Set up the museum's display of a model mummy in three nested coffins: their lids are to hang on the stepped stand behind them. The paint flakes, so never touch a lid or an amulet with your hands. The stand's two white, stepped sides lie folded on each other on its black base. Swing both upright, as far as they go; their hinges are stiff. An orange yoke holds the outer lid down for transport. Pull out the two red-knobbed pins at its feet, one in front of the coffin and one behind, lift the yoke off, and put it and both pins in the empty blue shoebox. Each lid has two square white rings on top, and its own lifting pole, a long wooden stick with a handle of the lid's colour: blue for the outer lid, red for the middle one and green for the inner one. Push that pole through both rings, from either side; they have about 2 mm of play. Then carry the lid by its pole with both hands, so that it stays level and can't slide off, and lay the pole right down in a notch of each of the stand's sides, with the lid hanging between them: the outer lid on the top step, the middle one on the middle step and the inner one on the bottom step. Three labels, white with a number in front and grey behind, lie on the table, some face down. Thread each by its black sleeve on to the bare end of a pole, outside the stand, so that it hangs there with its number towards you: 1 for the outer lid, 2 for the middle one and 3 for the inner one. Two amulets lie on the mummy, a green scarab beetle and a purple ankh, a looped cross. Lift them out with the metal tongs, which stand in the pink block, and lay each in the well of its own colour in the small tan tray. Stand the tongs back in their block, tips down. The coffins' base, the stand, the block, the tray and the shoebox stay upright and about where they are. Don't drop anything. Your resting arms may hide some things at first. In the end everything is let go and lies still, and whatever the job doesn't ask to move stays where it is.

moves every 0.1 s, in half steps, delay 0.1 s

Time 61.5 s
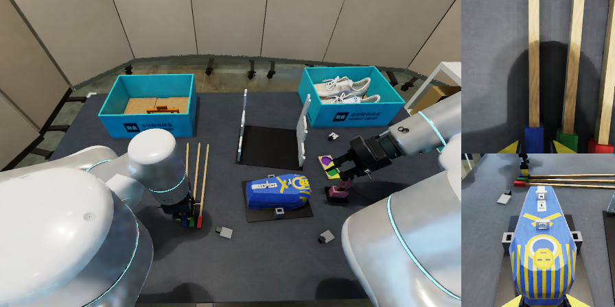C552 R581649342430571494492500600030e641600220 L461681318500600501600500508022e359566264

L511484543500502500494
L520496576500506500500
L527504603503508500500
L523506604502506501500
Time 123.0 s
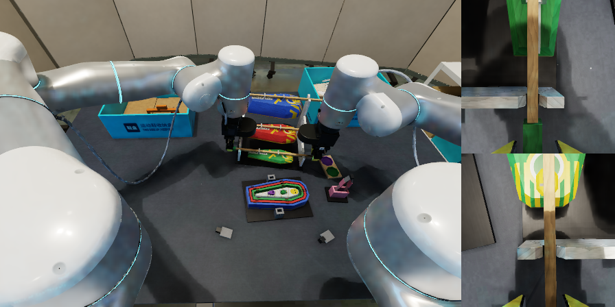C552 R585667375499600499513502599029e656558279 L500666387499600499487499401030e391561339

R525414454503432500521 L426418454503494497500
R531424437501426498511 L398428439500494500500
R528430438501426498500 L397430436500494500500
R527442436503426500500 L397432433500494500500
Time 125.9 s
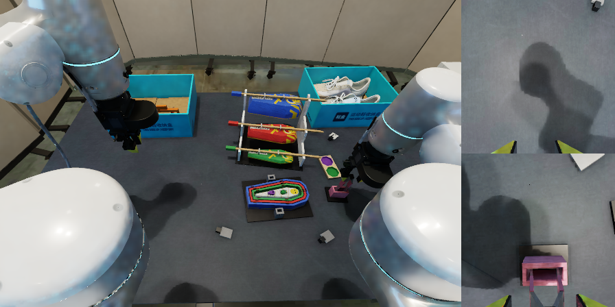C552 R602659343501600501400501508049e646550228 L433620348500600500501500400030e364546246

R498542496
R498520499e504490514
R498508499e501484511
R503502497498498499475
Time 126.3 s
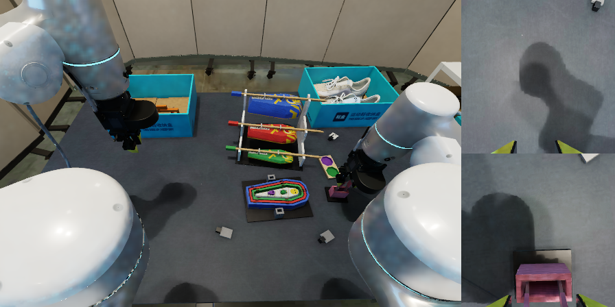C552 R602665342500600500400500509049e648553231 L433620348500600500501500400030e364546246

R501502498500498500475
R500500500500500500486
hold
hold
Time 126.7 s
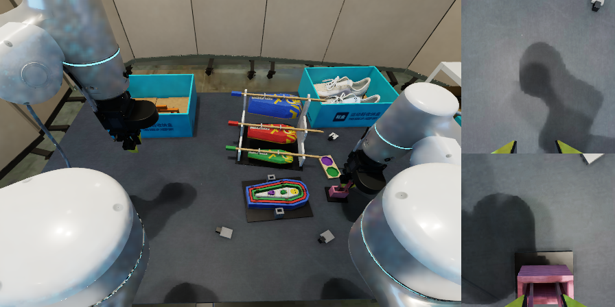C552 R602666342500600500400500508026e648552232 L433620348500600500501500400030e364546246

hold
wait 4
R500468500
R500434500
R480408502503516497500
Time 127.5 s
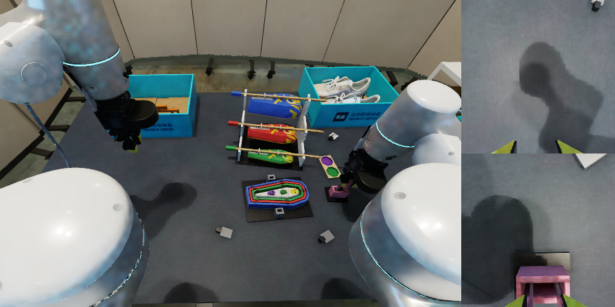C552 R602662342499600499400499508026e647549231 L433620348500600500501500400030e364546246

R456404500503532497500e469414500
R416440498501548498500e485422537
R393480494500564497500
R372500488498566499500
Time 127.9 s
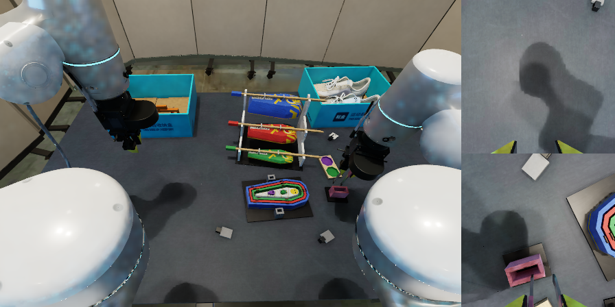C552 R592648342500600500409500542026e643536234 L433620348500600500501500400030e364546246

R374498489500566500500
R376498490500564500500
R377498492498564499500
R377496492500564497500
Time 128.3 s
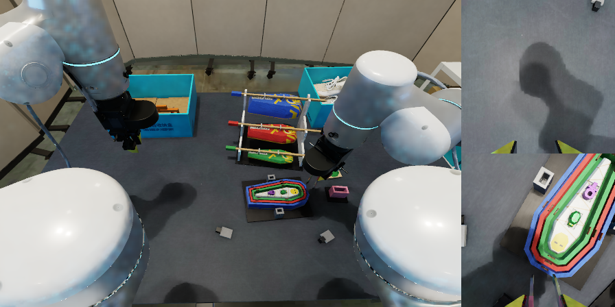C552 R568648341500600500447500585026e646529256 L433620348500600500501500400030e364546246

R379496493501566498500
R404498493500548500500
R431498495500528500500
R467498499500514500500
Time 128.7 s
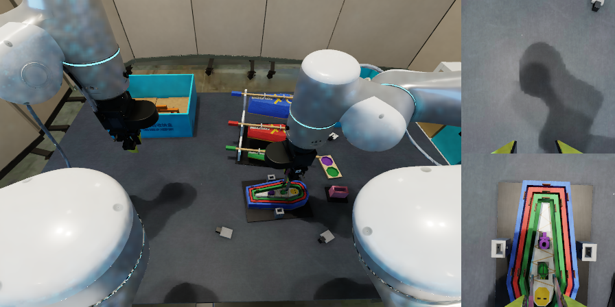C552 R547647339500600500489500599026e643523282 L433620348500600500501500400030e364546246

R489498501
hold
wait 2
R516518503
R533538504
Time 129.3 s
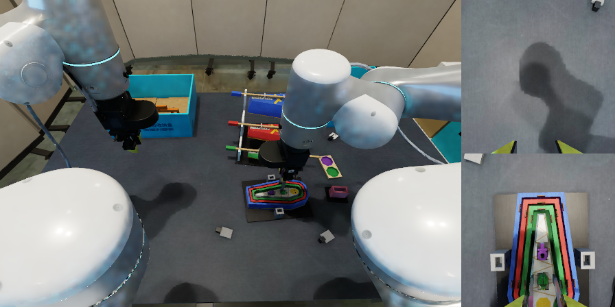C552 R545647340500600500492500600026e641522287 L433620348500600500501500400030e364546246

R528542500
R514534499
R504522498
R500516497
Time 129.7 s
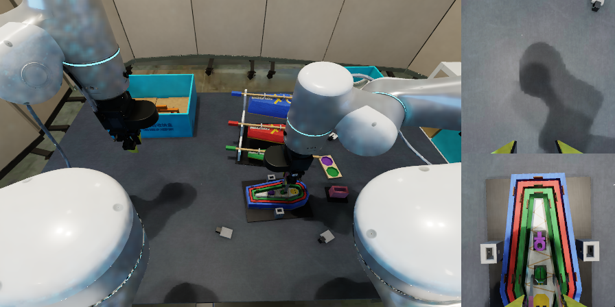C552 R549654340500600501492500600026e643525288 L433620348500600500501500400030e364546246

R500508497
R500504497
R500502497499500502489
R498502499499500502489
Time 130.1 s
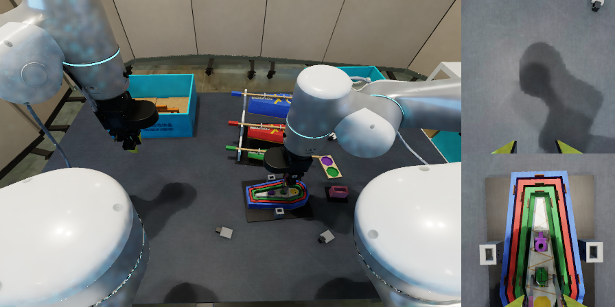C552 R549655340500600500492500600024e643526289 L433620348500600500501500400030e364546246

R500502500500500500493
R500502500500500500493
R500500500500500500493
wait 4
R502472501
R502442501
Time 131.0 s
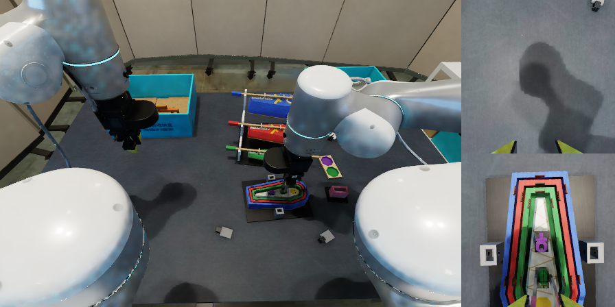C552 R549655340500600499492501600023e643526287 L433620348500600500501500400030e364546246

R542444524
R579462539
R606484551
R613498555500506503490
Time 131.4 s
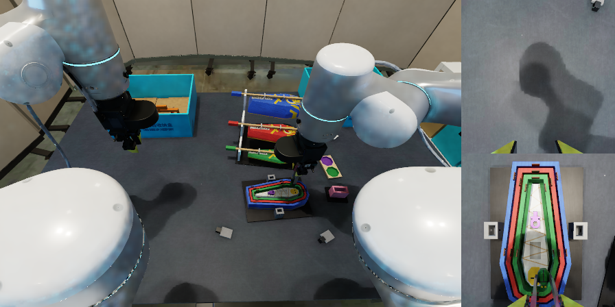C552 R558646344500600500489500599023e644523273 L433620348500600500501500400030e364546246

R614510553500506503490e520540436
R616516554500508500504
R612526553
R614532553500504500490
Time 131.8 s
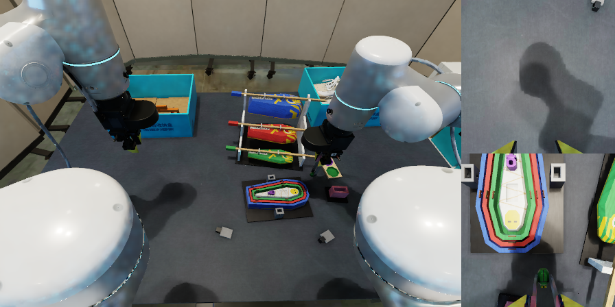C552 R579648355499600500490500599023e647530262 L433620348500600500501500400030e364546246

R614538550e521548484
R613540552500506503504
R586544540500506503500
R564548527500506500500
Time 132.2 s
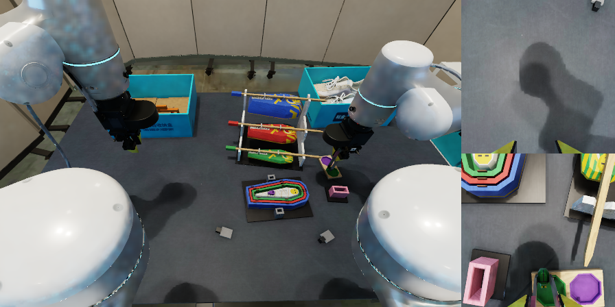C552 R599655364498600500490500600023e651538260 L433620348500600500501500400030e364546246

R529542511500502500490
R510536503
R501524498500500500504
R498518499
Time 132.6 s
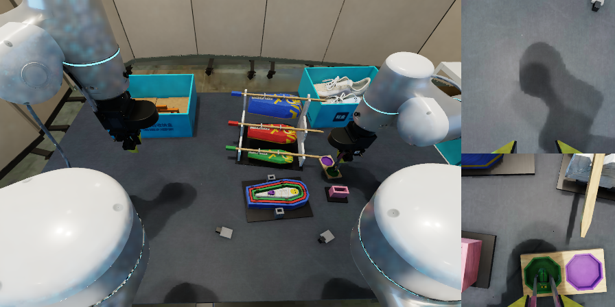C552 R605663367498600500492500600023e653543261 L433620348500600500501500400030e364546246

R499508502
R500504500500500500490
R500502500500500500514
hold
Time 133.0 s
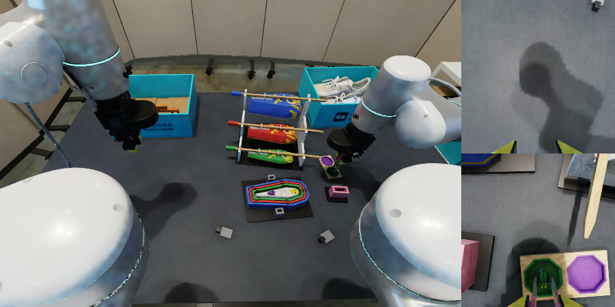C552 R605664367498600500492500600024e653544262 L433620348500600500501500400030e364546246

R500500500500500500496
R500500500500500500490
R500500500500500500494
hold
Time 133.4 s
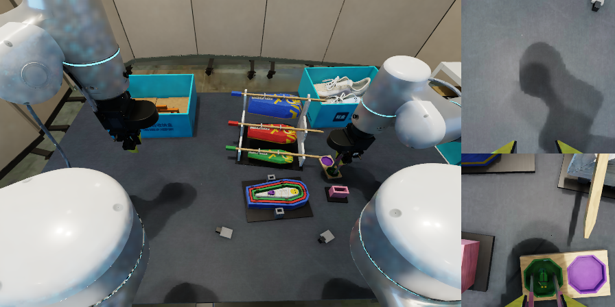C552 R605664367498600500492500600026e653544262 L433620348500600500501500400030e364546246

hold
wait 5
R493470496
R484438494
R437434479
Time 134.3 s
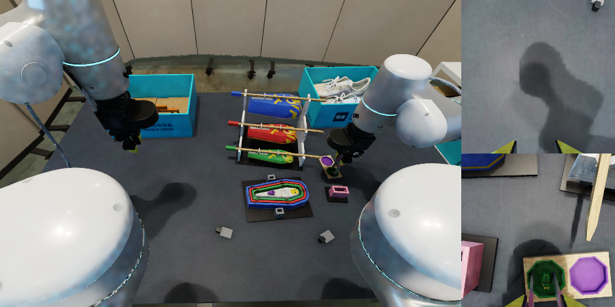C552 R604662366497600499492501600026e653543262 L433620348500600500501500400030e364546246

R393450460
R361464442
R360466441498494499500
R361468442498494499500
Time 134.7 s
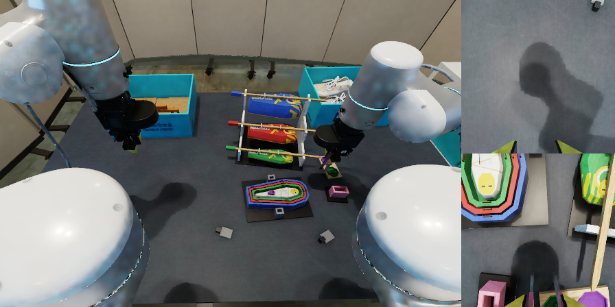C552 R586652359498600500495500600026e649534263 L433620348500600500501500400030e364546246

R360470441500492497500
R360480441500492497500
R360488441498492499500e488488599
R362502440500492500500e486500621
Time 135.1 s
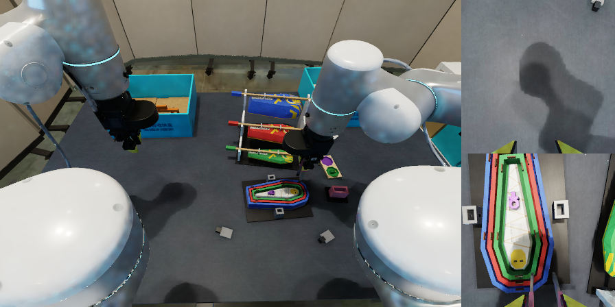C552 R559648348499600500496500600026e646528276 L433620348500600500501500400030e364546246

R365512443500492500500
R412522459500490500500
R458528481500492500500
R491524495
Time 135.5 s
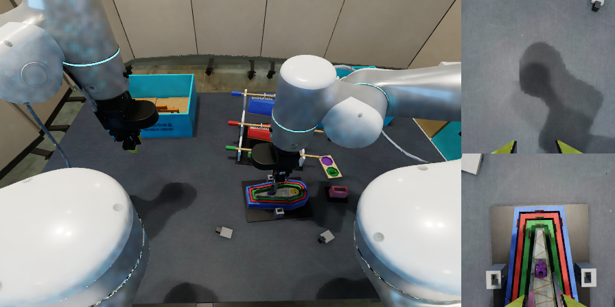C552 R539651339499600500492500600026e642528297 L433620348500600500501500400030e364546246

R497518497
R500508500
hold
R500500500500500500490
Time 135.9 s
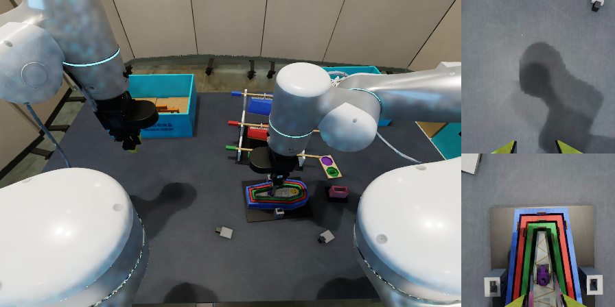C552 R538654339499600500492500600026e642530300 L433620348500600500501500400030e364546246

R500500500500500500490
R500500500500500500493
R500500500500500500493
R500500500500500500493
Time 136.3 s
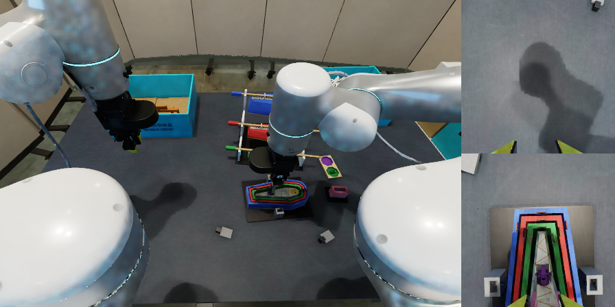C552 R538654339499600500492500600023e642529299 L433620348500600500501500400030e364546246

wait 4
R502470501
R502440501
R538438529
R574452551
R600470567
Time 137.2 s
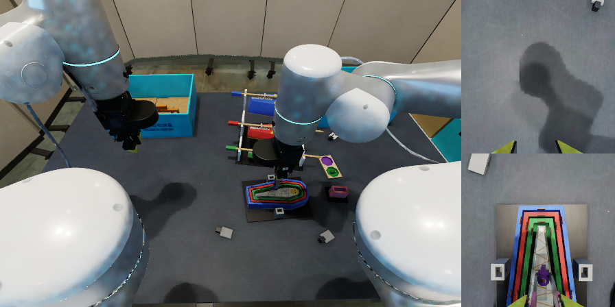C552 R542645341499600499490501599023e643527290 L433620348500600500501500400030e364546246

R606482572502506501490
R609490569e522528427
R609490569502506501504
R609490572
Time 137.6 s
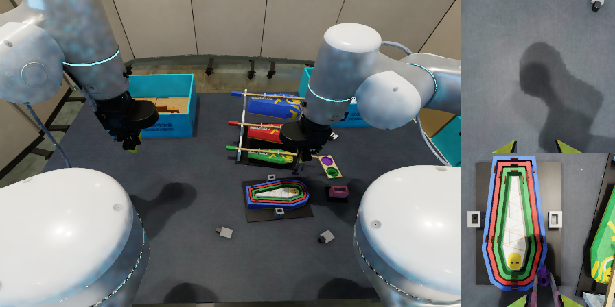C552 R562641354499600499489501599023e648530274 L433620348500600500501500400030e364546246

R612492572500506500490
R610496571500506500490
R612498572502506501504
R612506569502506501500
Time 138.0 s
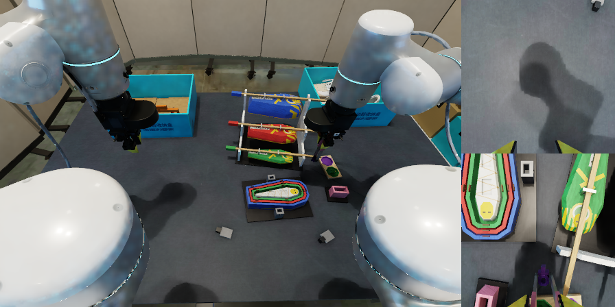C552 R582640367499600500489500599022e650534268 L433620348500600500501500400030e364546246

R612512569500506500500
R587548551
R562582538e524564525
R528590513e521564522
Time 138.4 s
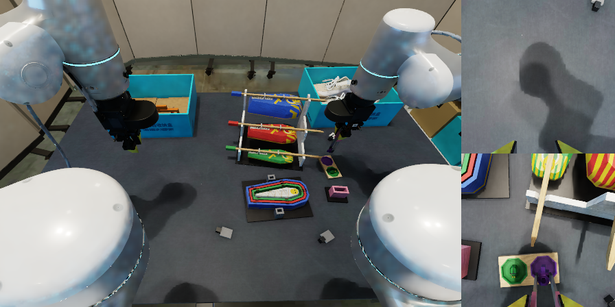C552 R601646379499600501491499600023e652540269 L433620348500600500501500400030e364546246

R507574504
R500550500
R500538497
R501524498
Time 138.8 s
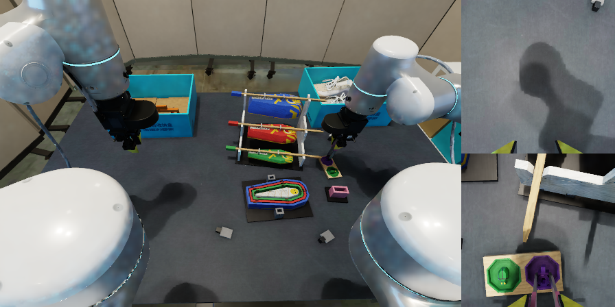C552 R603660380499600500492500600023e655549273 L433620348500600500501500400030e364546246

R500516500
R500508500499500502490
hold
R502500501500500500514
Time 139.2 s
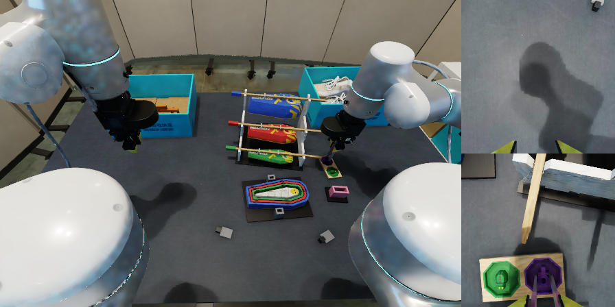C552 R603662380498600499492500600023e655551274 L433620348500600500501500400030e364546246

hold
R498500499500500500496
R498500499500500500490
R500500500500500500495
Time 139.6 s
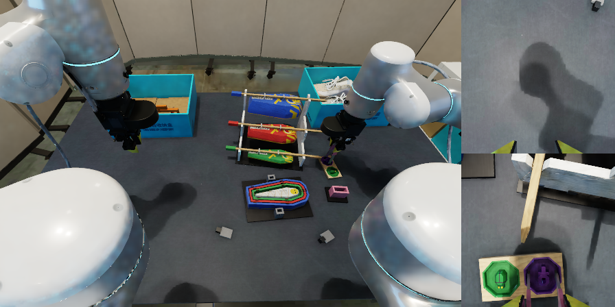C552 R603662380498600499492500600028e655551274 L433620348500600500501500400030e364546246

hold
hold
hold
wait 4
R499468492500492500500
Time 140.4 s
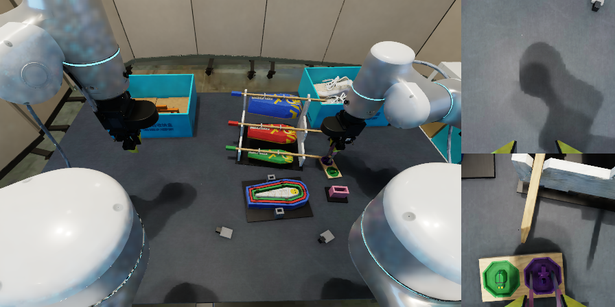C552 R603662380498600499492500600026e655550273 L433620348500600500501500400030e364546246

R498438483500482500500
R499438457503452500500
R498458431504426498500
R494474410503420500500
